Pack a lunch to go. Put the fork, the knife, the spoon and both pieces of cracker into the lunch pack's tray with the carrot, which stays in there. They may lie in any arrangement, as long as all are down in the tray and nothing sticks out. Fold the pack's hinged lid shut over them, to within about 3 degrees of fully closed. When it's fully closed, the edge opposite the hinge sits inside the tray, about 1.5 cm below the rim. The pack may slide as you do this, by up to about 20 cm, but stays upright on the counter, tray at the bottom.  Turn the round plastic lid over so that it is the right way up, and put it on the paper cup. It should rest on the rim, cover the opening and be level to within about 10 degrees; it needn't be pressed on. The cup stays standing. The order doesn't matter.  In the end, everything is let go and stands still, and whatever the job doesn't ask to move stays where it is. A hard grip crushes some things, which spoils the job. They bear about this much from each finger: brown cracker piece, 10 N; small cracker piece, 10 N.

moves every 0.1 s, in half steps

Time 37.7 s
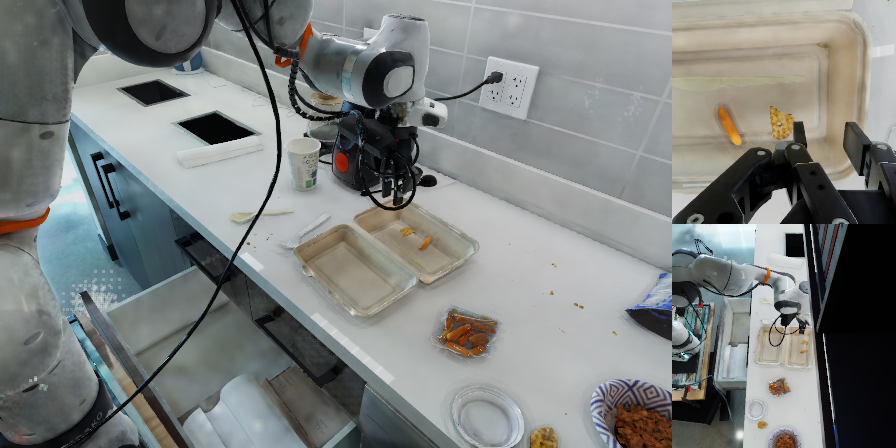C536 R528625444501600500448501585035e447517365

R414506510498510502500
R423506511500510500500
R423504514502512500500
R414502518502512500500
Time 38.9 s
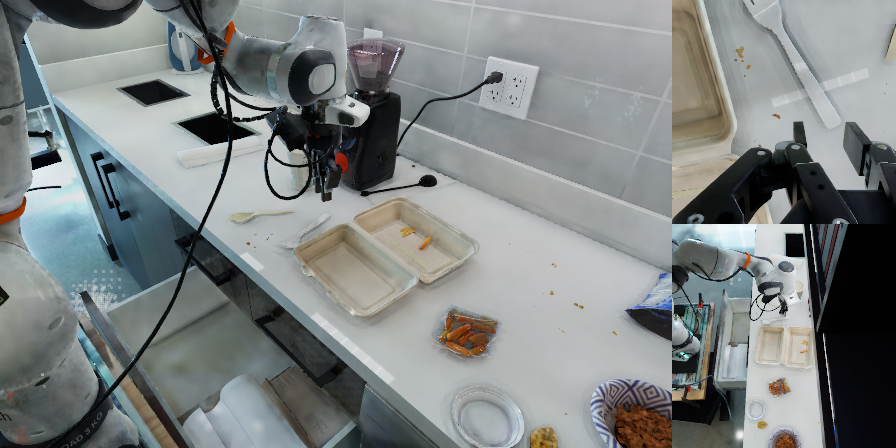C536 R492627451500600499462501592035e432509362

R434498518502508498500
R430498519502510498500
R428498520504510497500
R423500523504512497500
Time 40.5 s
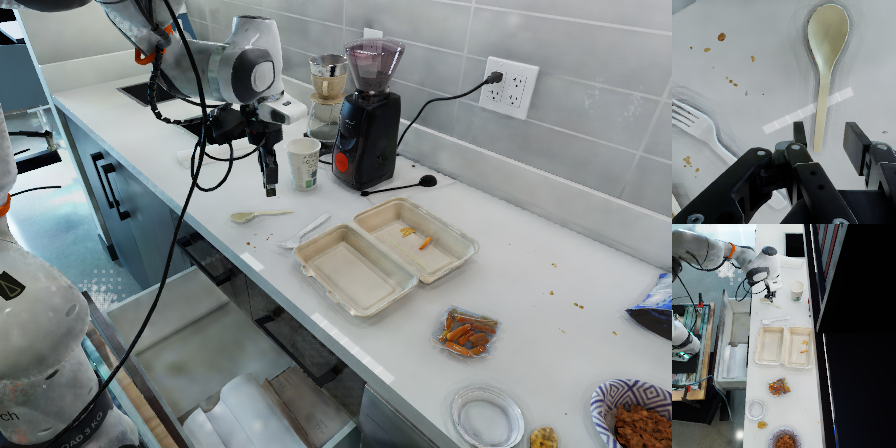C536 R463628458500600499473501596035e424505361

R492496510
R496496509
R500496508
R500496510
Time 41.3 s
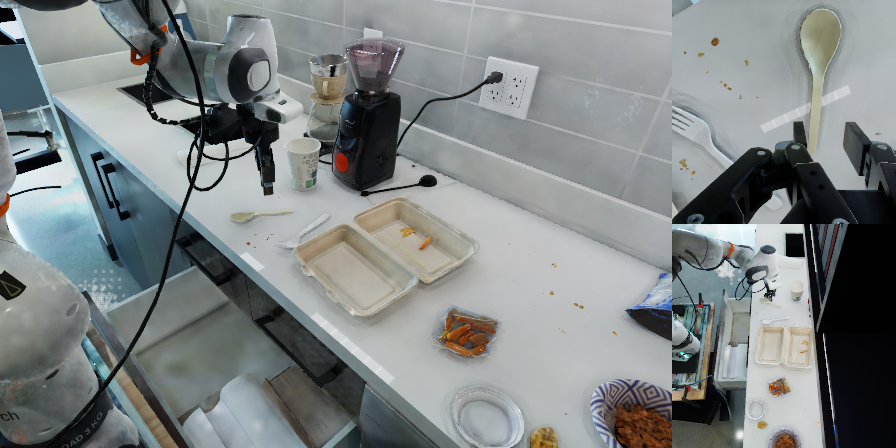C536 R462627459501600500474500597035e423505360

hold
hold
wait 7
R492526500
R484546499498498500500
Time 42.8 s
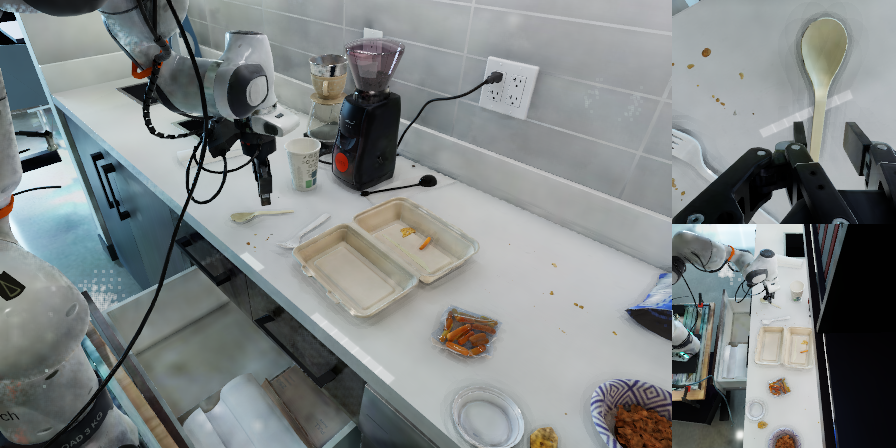C536 R460635458501600499473501596035e425507363

R496548499
R496540499
R496530499
R498528498
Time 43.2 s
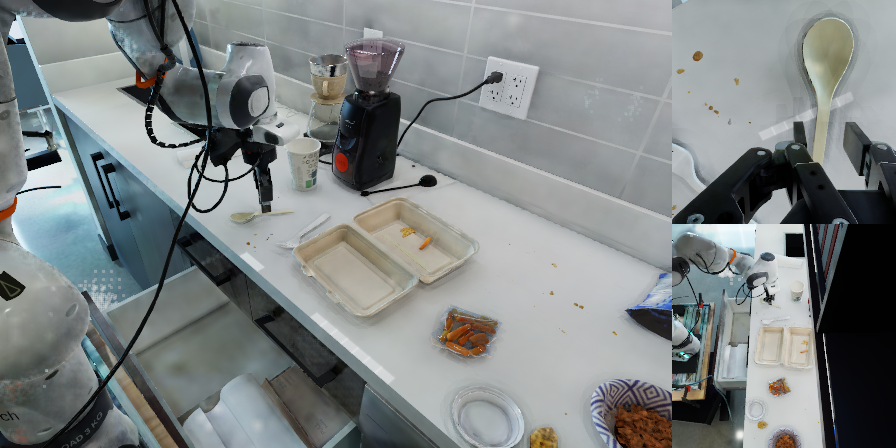C536 R460639458500600499473501596035e426508365

R498528498
R498530498
R497532496
R497526496
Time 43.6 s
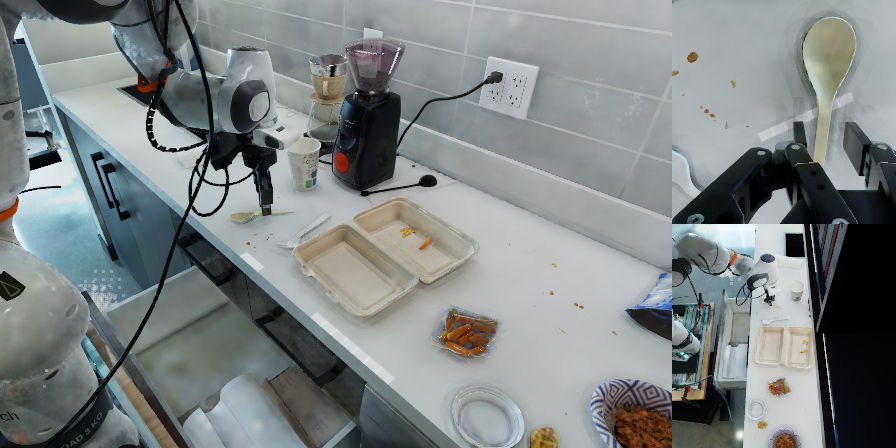C536 R460641459500600500473500596035e427509366

R497522496
R497516496
R497514496
R497512496
R497512496
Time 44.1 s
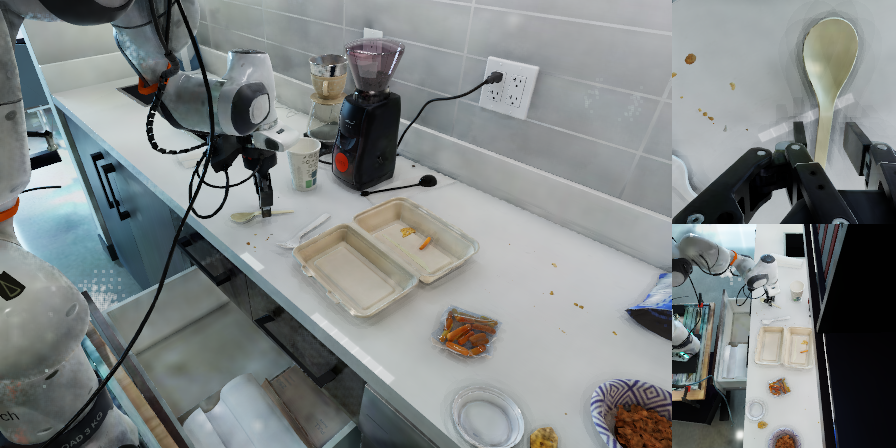C536 R460642459500600500473501596035e427509367

R497512496500500500465
R500508498500500500465
R502504500500500500470
R502500500500500500480
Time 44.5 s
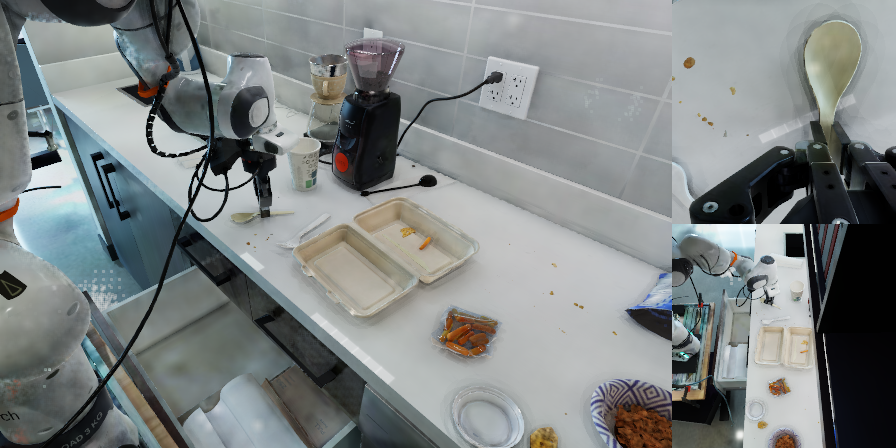C536 R459644458500600499473501596011e427509367

R500498500500500500489
R500498500500500500490
R500498500500500500490
R502454500
R502410500
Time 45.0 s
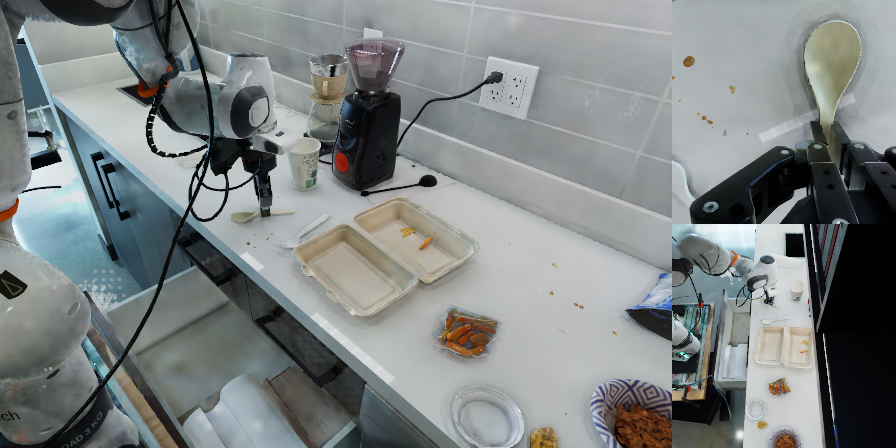C536 R460642459501600500473500596010e426509366

R528386485500514500490
R553376468498526502490
R571406454498536502490
R582442448499542504490
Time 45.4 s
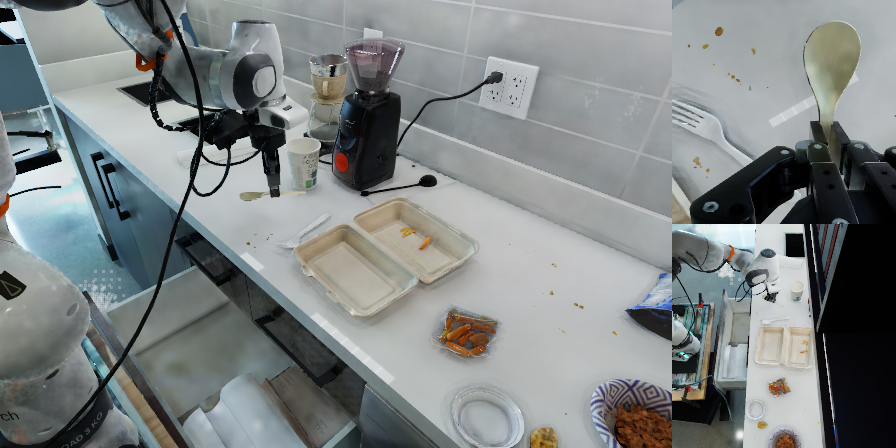C536 R468628455503600501485500599010e424505360

R572472452499540504490
R569488454497540507490
R567492455497540507490
R562492460499538506490
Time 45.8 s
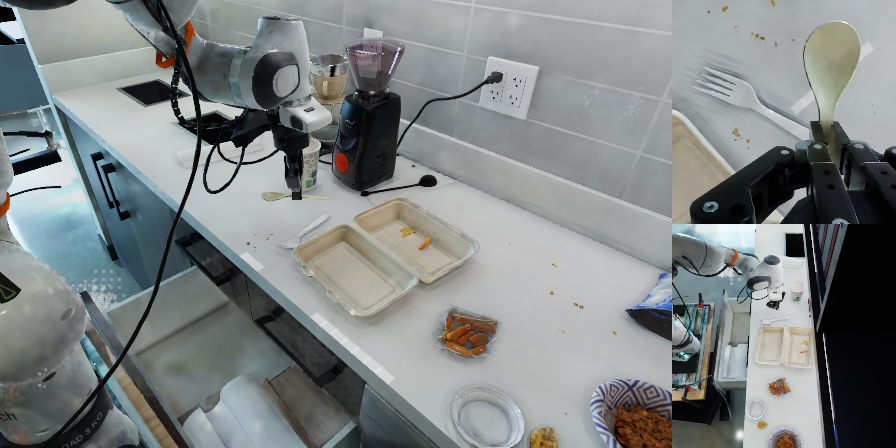C536 R481626448503600500505500600010e425504357

R568490461499540506490
R570490462499540506490
R567488467499538506490
R571490466500540508490
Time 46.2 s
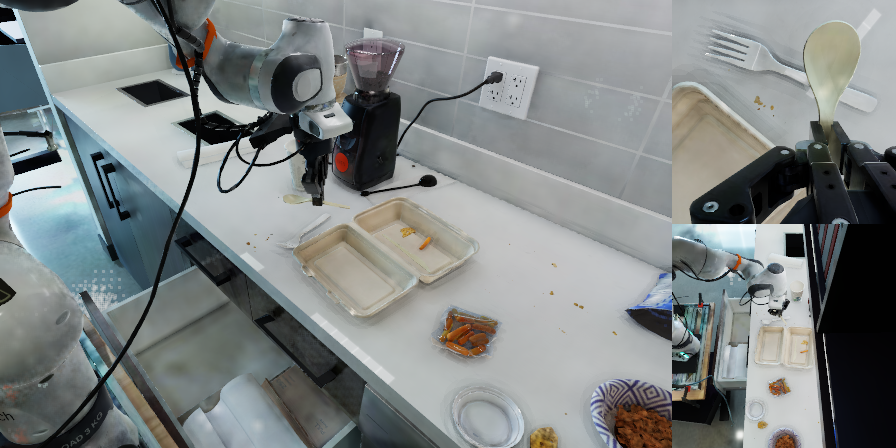C536 R492626441504600500524499597010e427504356

R575492467500540508490
R572494470500538508490
R574496472500540508490
R576496471500540508490
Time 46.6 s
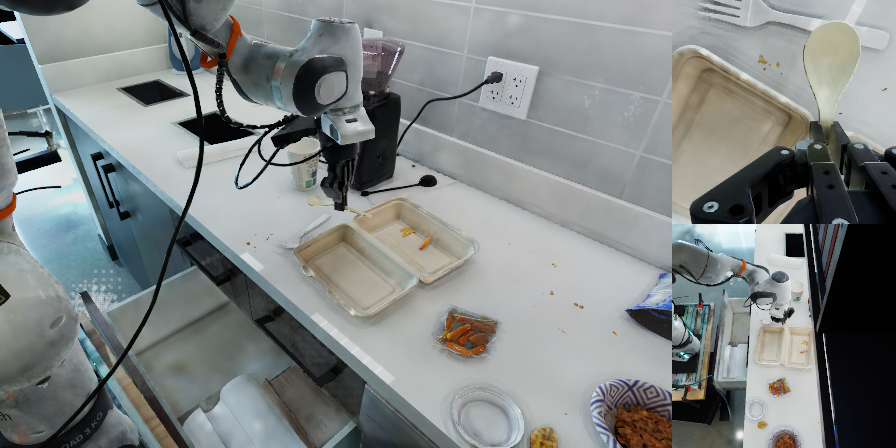C536 R504625435503600500542499591010e430505356

R570496475500538508490
R574496472500540508490
R578496471500542508490
R574496474500538508490
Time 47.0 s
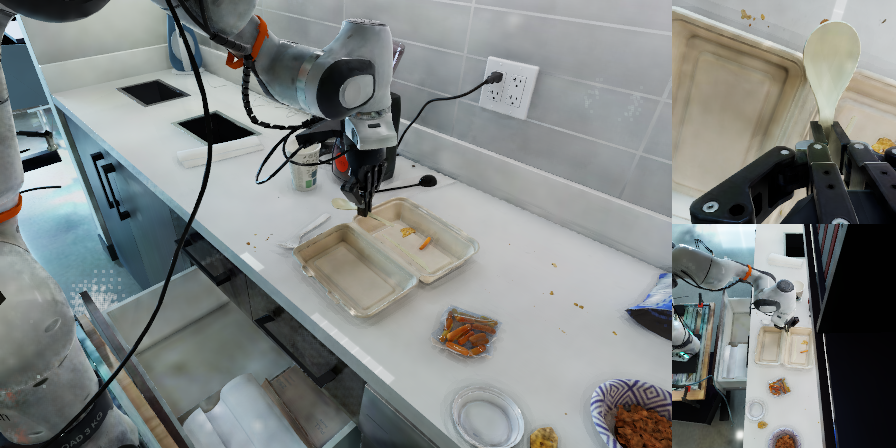C536 R516624429503600499560499580010e434507356

R576498473500538508490
R578498473500540508490
R575500476501538508490
R571520478501536508490
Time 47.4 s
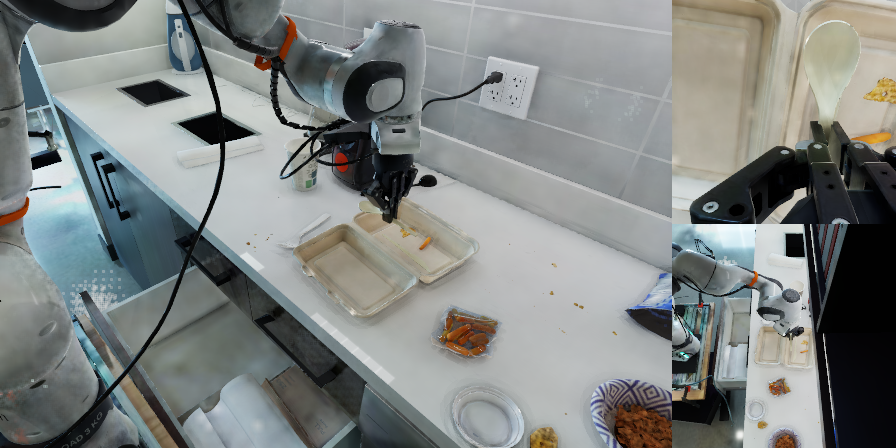C536 R528624423503600499574498568010e438509358

R562538482501532508490
R549544489500526508490
R531550500501518506490
R518550509503510506490
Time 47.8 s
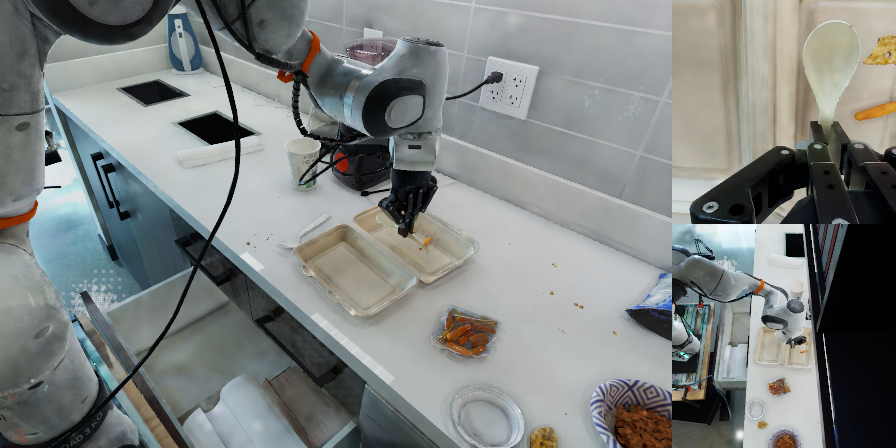C536 R534630419502600498581500558010e443512360

R511546514503506504490
R507540515503504504490
R507532513
R505526515
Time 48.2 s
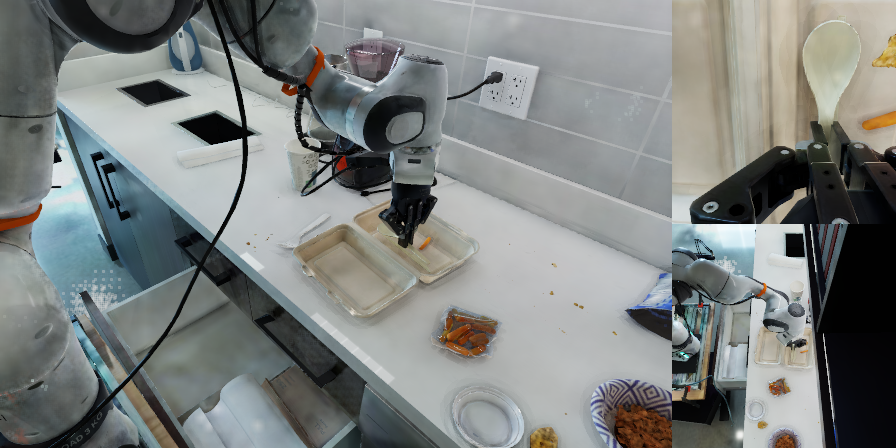C536 R534636419501600497582501557010e445514362

R505522515505502503490
R505520515505502503490
R503520516505502503490
R503522514505500503490
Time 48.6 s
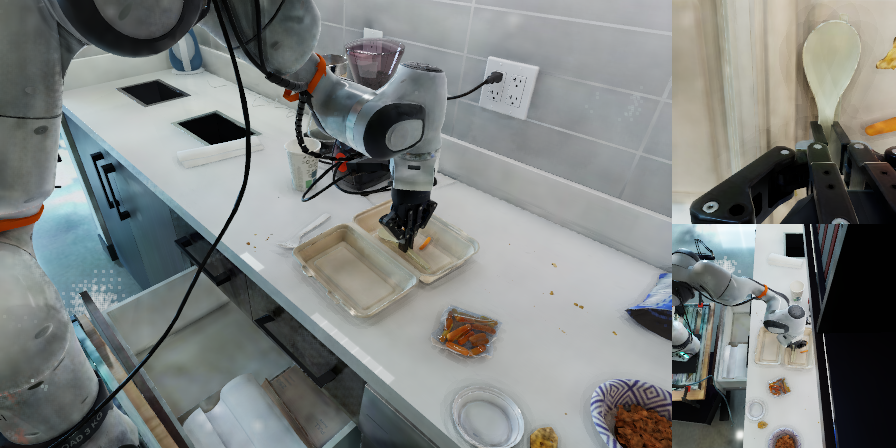C536 R535639419501600497582501557010e446515363

R503516514505500503490
R501512514505500503490
R501506514505500505490
R501502514505500505490
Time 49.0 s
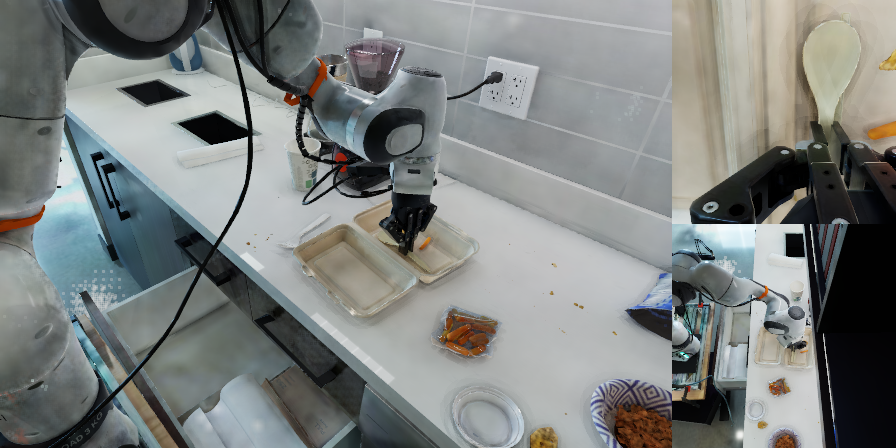C536 R535641419502600497582501557010e447516364

R501502514505500505490
R501502514505500503490
R500502512
R501502508
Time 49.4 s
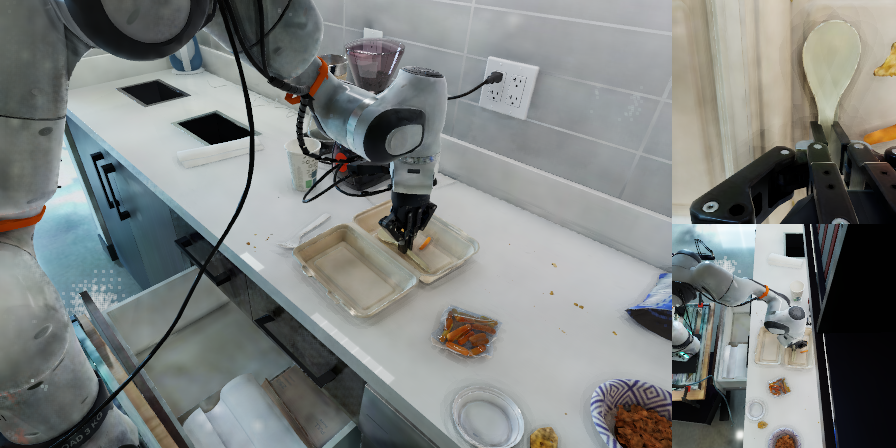C536 R535641421501600498583500556010e447516364

hold
hold
hold
hold
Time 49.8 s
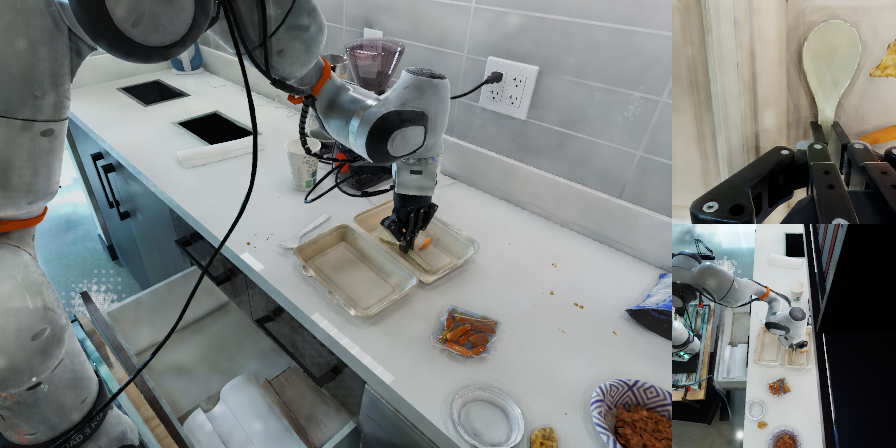C536 R535641421500600499582500557010e448517364

R496498499
R496498499
R496498499
R498498498
R498498498
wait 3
R498498498500500500514
R498498498500500500513
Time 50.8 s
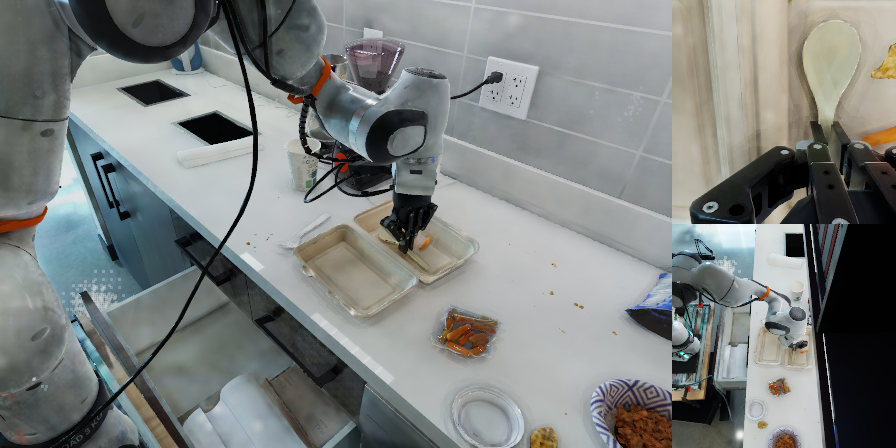C536 R535641421500600499582501557015e448517364

R498498498500500500513
hold
R500456498
R499414496
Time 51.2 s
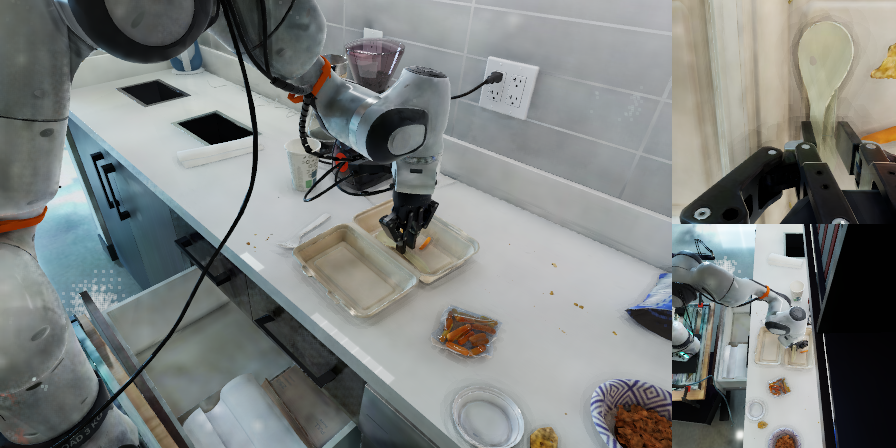C536 R535640421500600499582501557024e448516363

R509404470500498500540
R518412442500496500540
R524436422500496498540
R527470405498494498533
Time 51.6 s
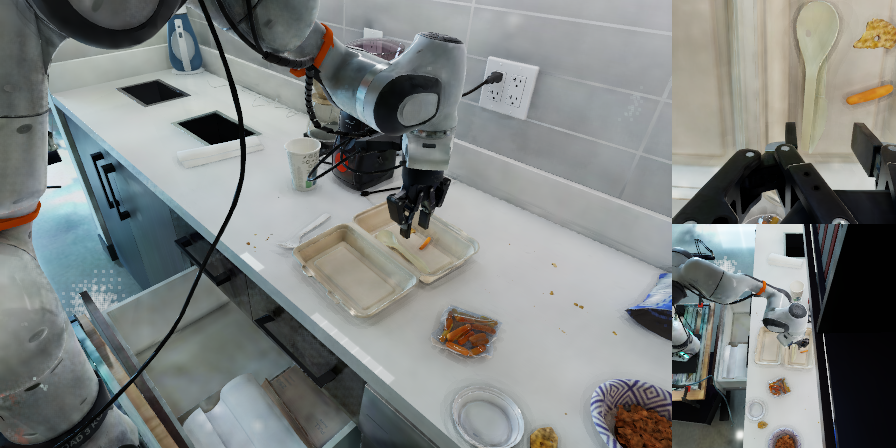C536 R538626416499600500581500558051e445512359

R526494399498494498524
R523508396498492498515
R513510418498494498505
R513508420500494498500
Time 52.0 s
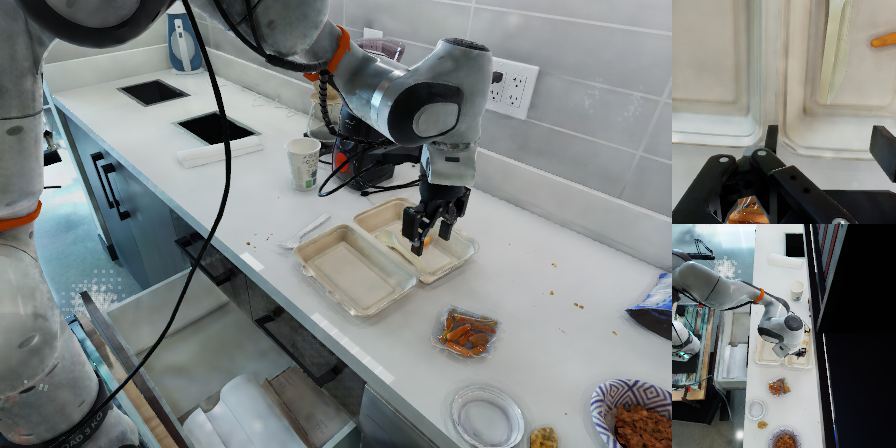C536 R543627402498600499580502560071e445511355

R517506419500492498500
R522504410501492496500
R517504426501494496500
R518504423501494496500
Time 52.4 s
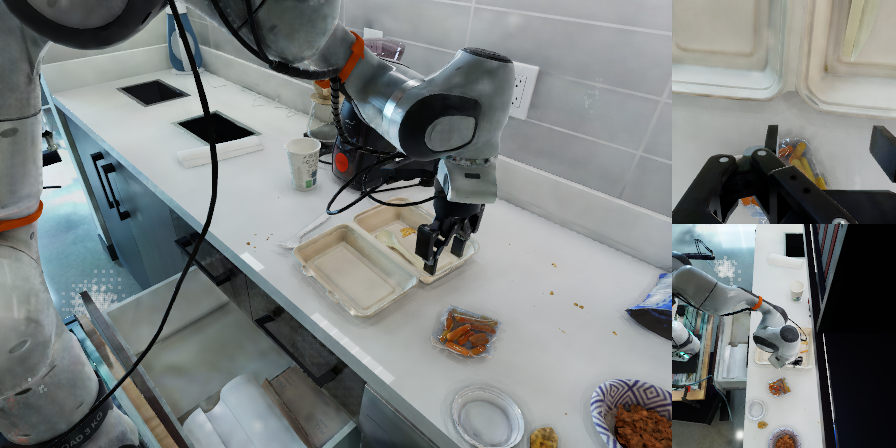C536 R546627391498600498578503563071e446511352

R520506423501494496500
R524506414503494495500
R519506429503494495500
R521508427503494495500
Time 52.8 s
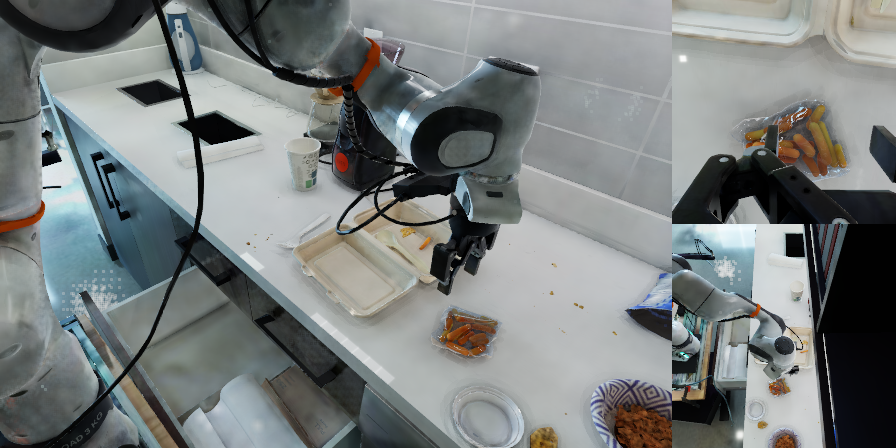C536 R550628380497600498576503565071e447511349

R522508425503494493500
R527508416503494493500
R522508431501496494500
R523510427501494496500
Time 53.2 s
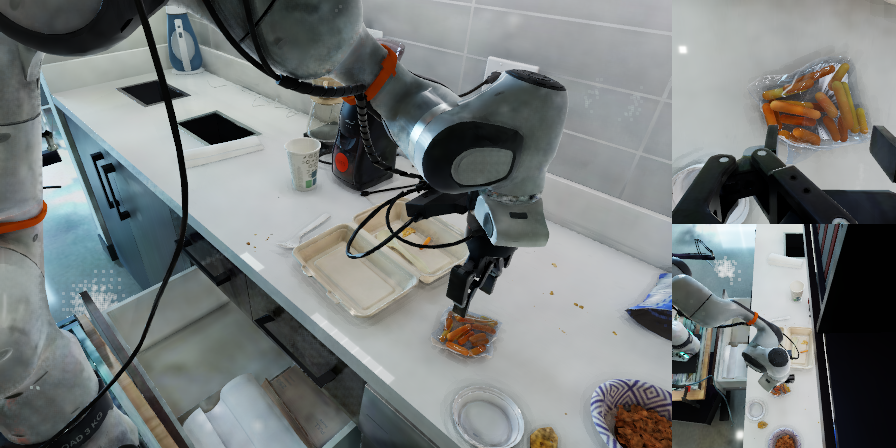C536 R553628368498600498574503567071e449510346

R526510424501494496500
R531514415501494496500
R527514430501496496500
R531516427501494496500
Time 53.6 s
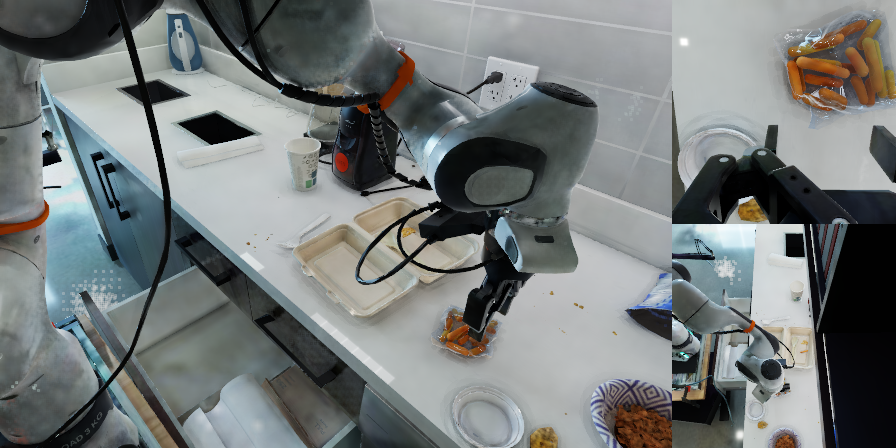C536 R556628357498600499572502569071e450511344

R535516426501494496500
R543518417501492494500
R540516431499494494500
R544516429499494494500
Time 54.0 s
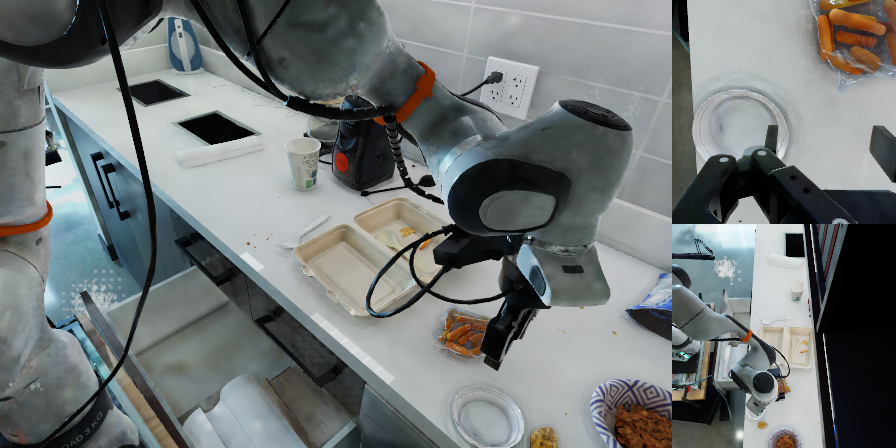C536 R559629346498600500570502572071e452511341

R545516426499494494500
R550516419499494496500
R544516429499496496500
R540514433
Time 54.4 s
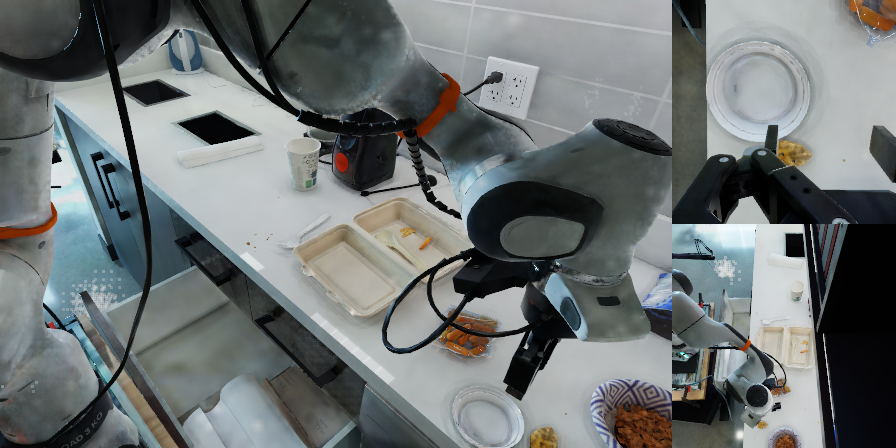C536 R563630336499600500568501573071e455513339

R536514444497496496500
R533512451
R531512458
R526512463500496498500
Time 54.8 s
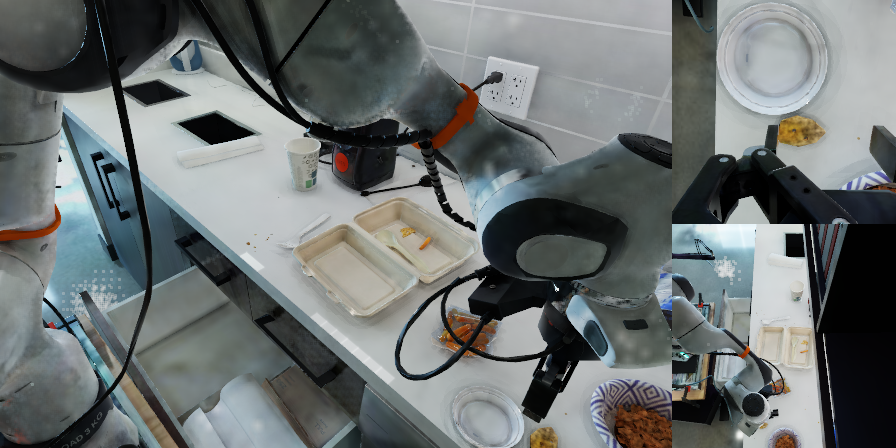C536 R566630329500600500567501574071e457514338

R522510467
R521510470
R519510472
R520510474
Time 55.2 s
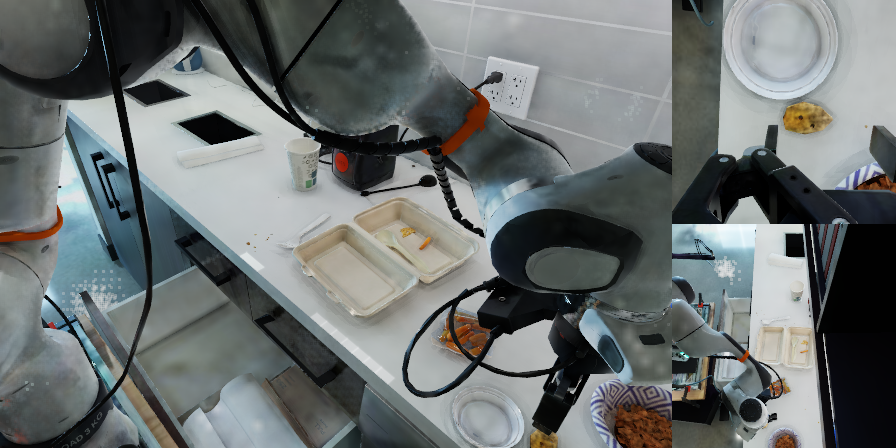C536 R567631326500600500566500575071e458515337

R518510474
R516508479
R513508483
R512508488
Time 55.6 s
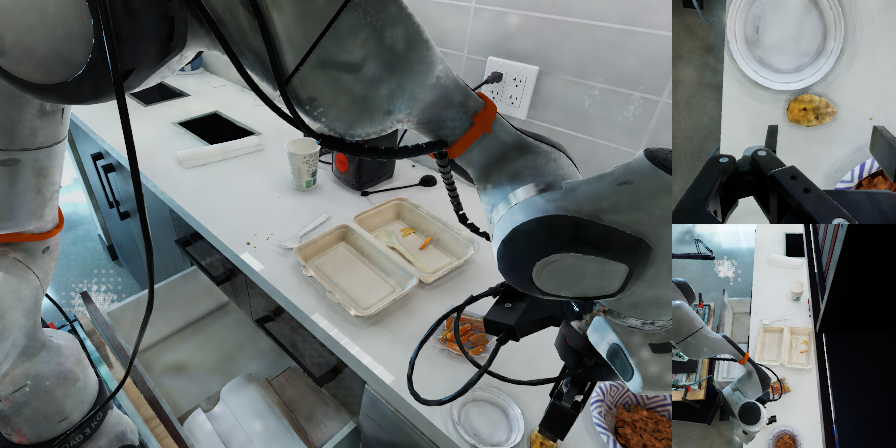C536 R568631324500600500566500575071e459516336

R510508490
R508508490
R508508490
R509506492
R507506495
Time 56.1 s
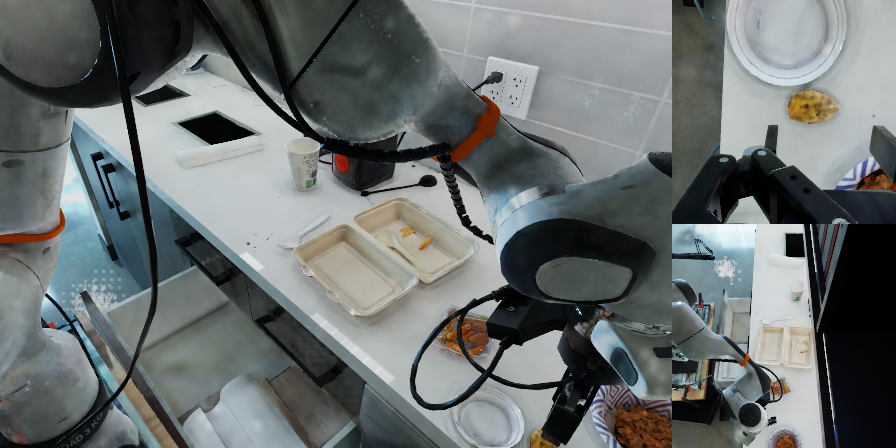C536 R569632323500600500566500575071e460517336

R506502497
hold
hold
hold
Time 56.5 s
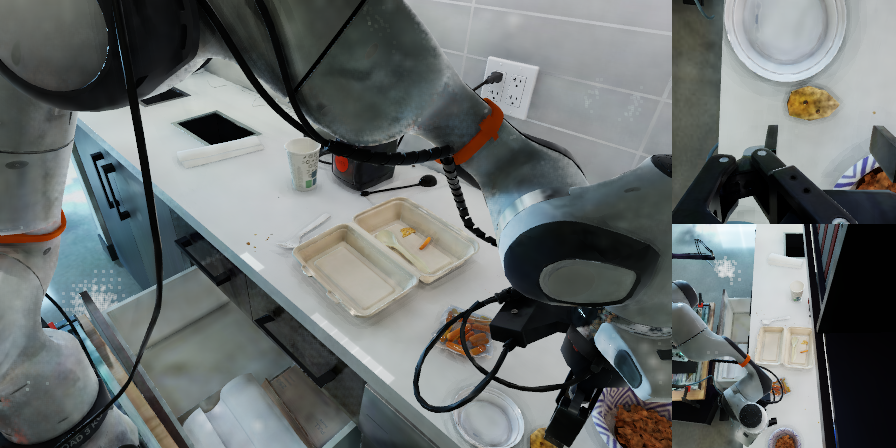C536 R570632323500600500566500575071e461517337

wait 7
R491524504
R485548505
R485566505
R491578504
R499568504
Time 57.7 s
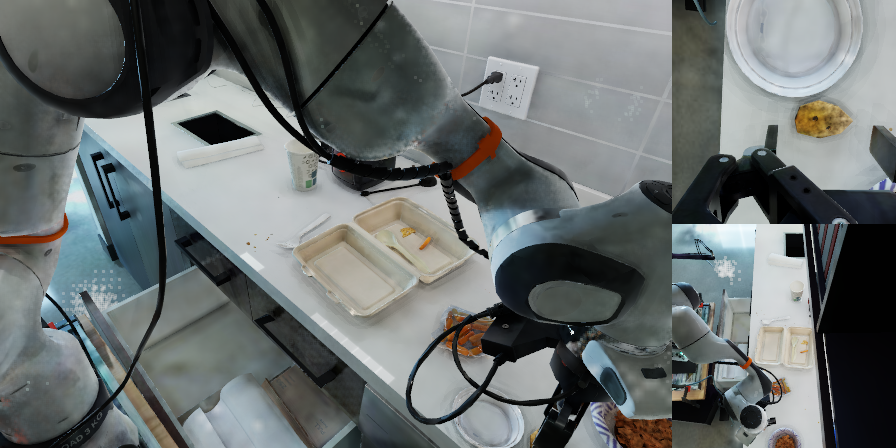C536 R567639323498600500566501575071e463519337

R501556506
R503534506
R503518506
R503510506
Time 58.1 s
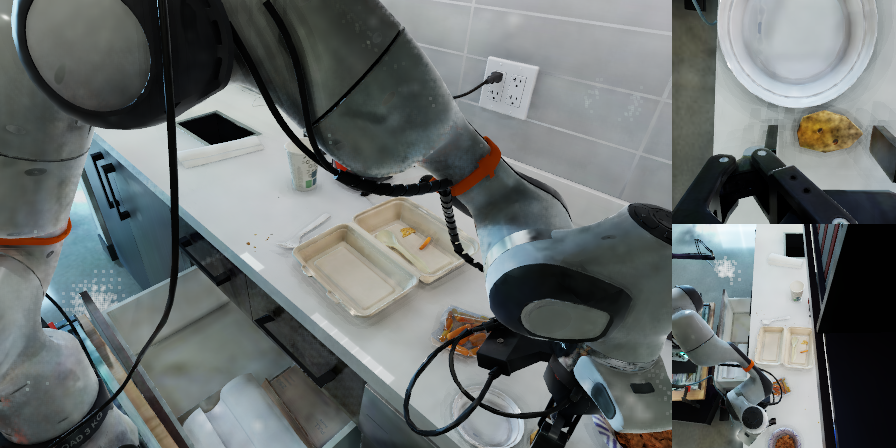C536 R567644323498600499566502575071e465521338

R503506506
R503506506
R501506506
R496504503
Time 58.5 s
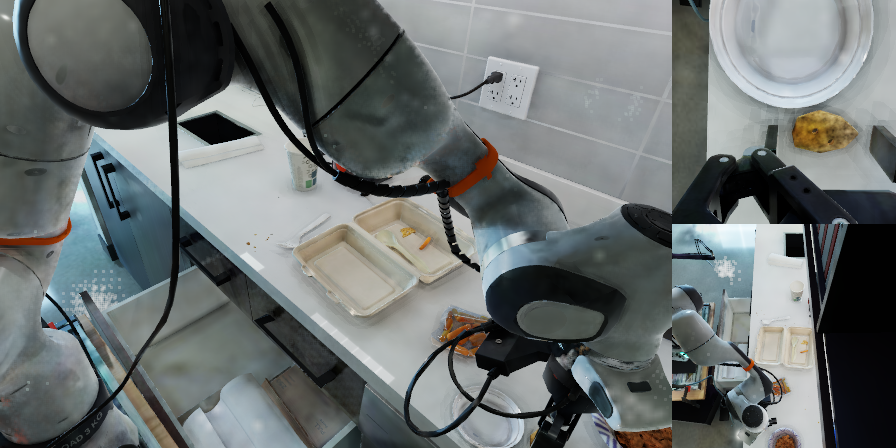C536 R568645323500600499566501575071e465521338

R496502501
R498498498500498500478
R498496500500498500478
R498494500500498500483
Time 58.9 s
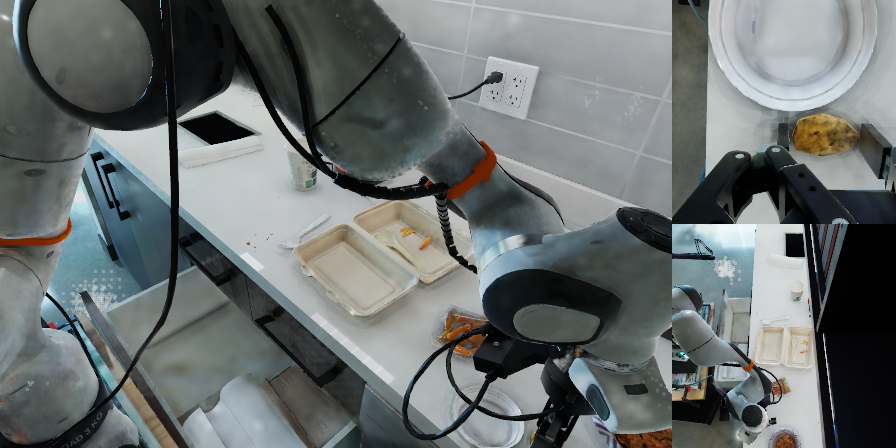C536 R568645323500600499565500576053e465521338

R498494500500500500493
R498496500
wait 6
R500478500
R500456500
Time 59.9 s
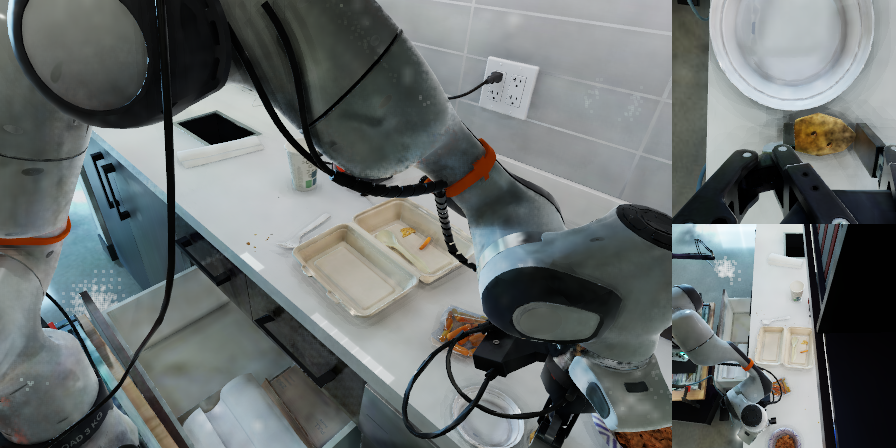C536 R568644324501600500565500576049e464520337

R498424500
R496400499
R495418495
R495446493
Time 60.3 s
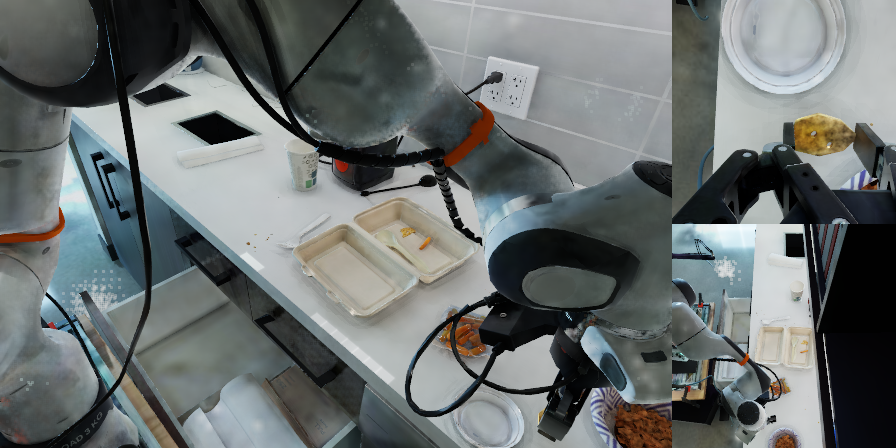C536 R568632324502600502564498576049e459516336

R496478491495502505500
R498500490495502505500
R498506490495502505500
R500506492495504505500
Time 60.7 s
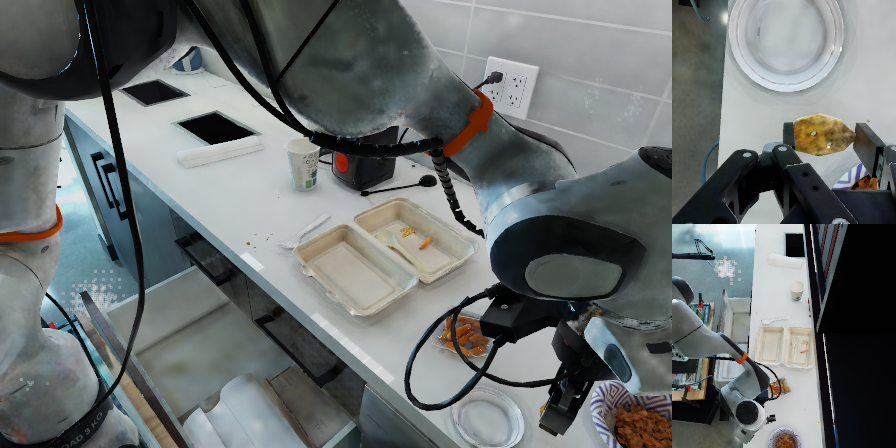C536 R567630324501600501564498577049e458515336

R502506491494504503500
R505504495
R508504499
R509502502
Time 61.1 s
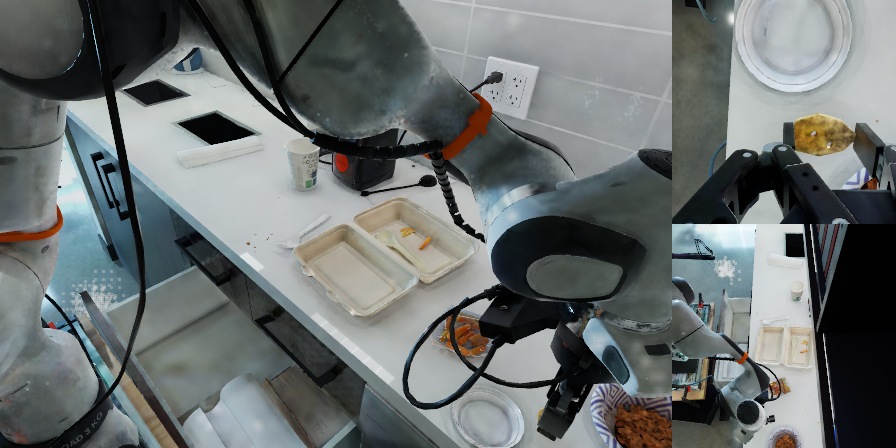C536 R567631323500600499566500576049e458515336

R509500502
R506498501
R504498499
hold
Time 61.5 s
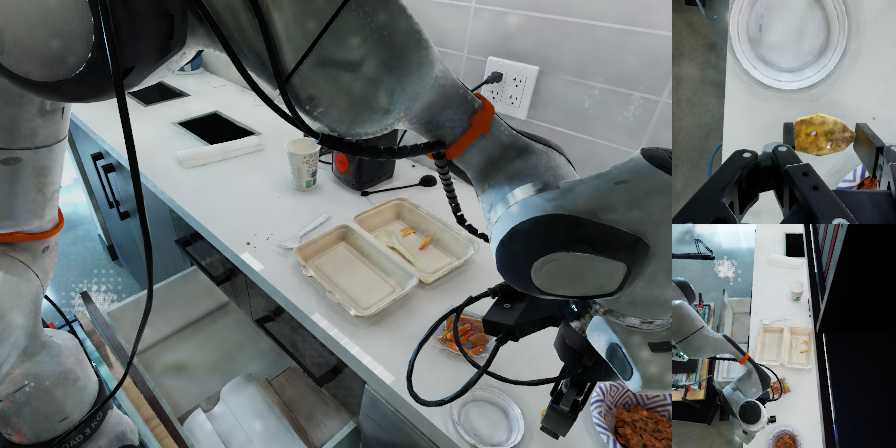C536 R568631323500600499566501575049e459516337

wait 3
R491498528500492500500
R484496558500484500500
R477496586502478500500
R476494576502480500500
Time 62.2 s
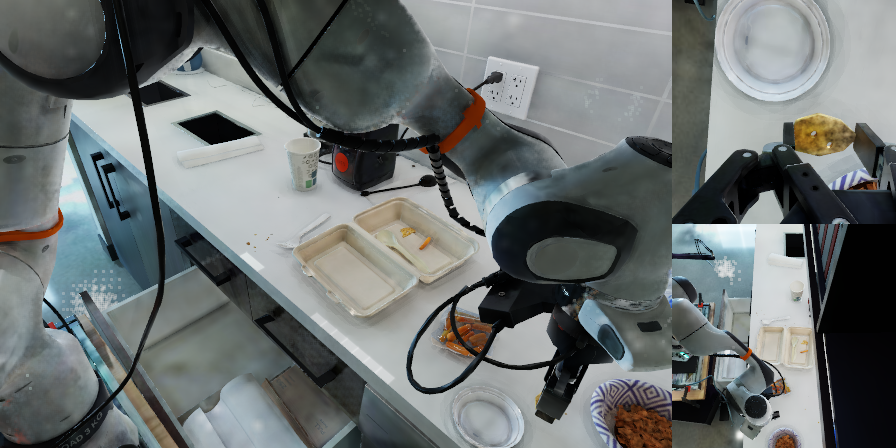C536 R568631331500600498561502579049e459516339

R468492577502478500500
R461488576502476500500
R457486585504474499500
R460486569504478499500
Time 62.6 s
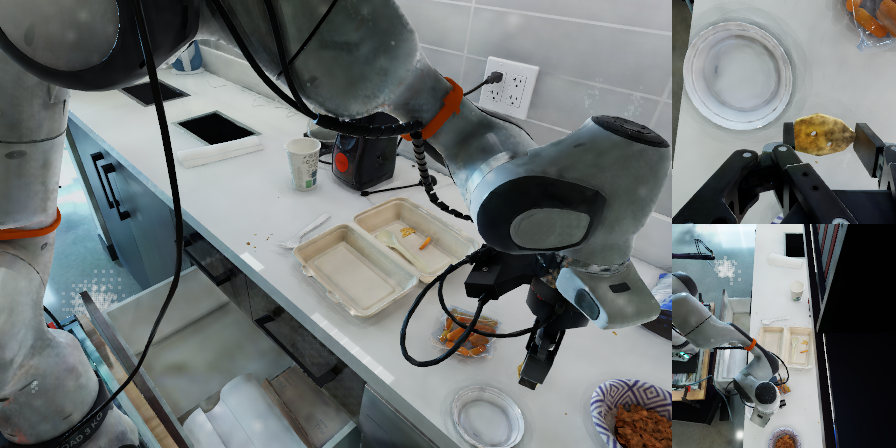C536 R566631342499600498553502585049e457515342

R459486573504478499500
R457488575504476499500
R455488586504472499500
R460488569504476499500
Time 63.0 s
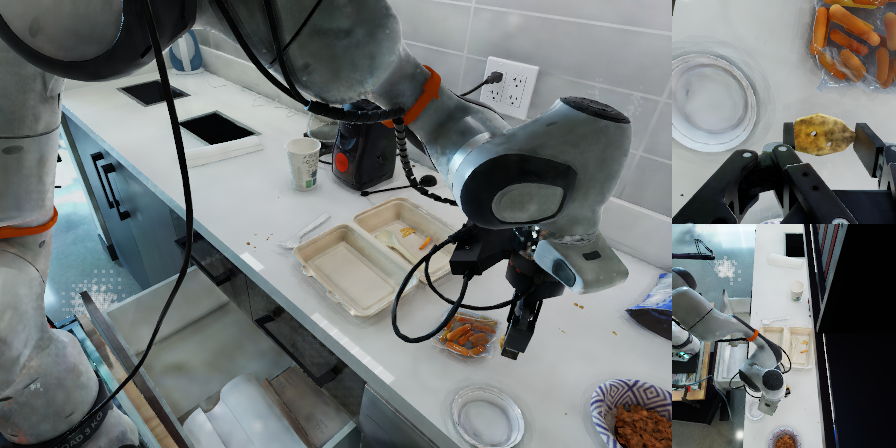C536 R563630354499600498545502589049e455514344

R460488571504476497500
R459488573504474497500
R457486583504472497500
R464488566504476497500
